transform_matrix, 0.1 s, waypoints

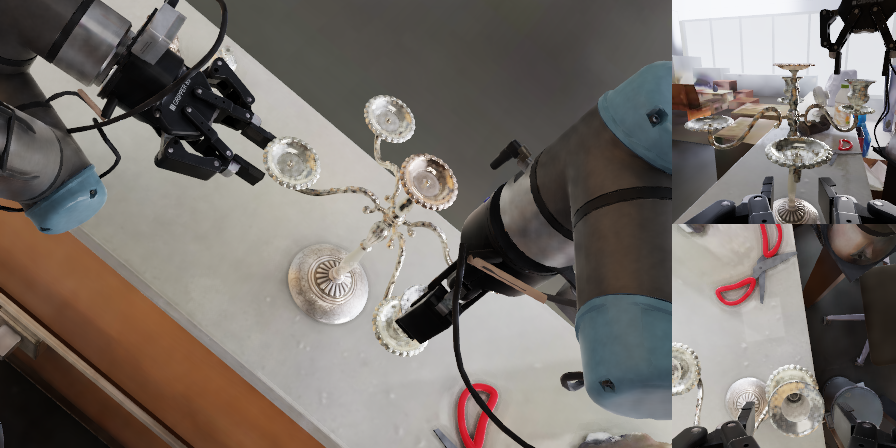R 300 -274 263, 0 0 -100, -82 57 0, 68. L 447 -105 174, -17 -96 -24, -99 17 0, 40. Camera 0 -1 847, 50 -25 -83, 15 -92 36
right matrix: -0.572 -0.820 -0.002 0.300 -0.820 0.572 0.000 -0.274 0.001 0.002 -1.000 0.263; gripper: 0.068
left matrix: -0.039 -0.986 -0.165 0.447 -0.238 0.170 -0.956 -0.105 0.970 0.002 -0.241 0.174; gripper: 0.040

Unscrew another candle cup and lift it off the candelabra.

right matrix: -0.575 -0.818 -0.002 0.299 -0.818 0.575 -0.003 -0.272 0.003 0.000 -1.000 0.243
left matrix: -0.042 -0.986 -0.163 0.441 -0.237 0.168 -0.957 -0.130 0.971 -0.002 -0.240 0.168
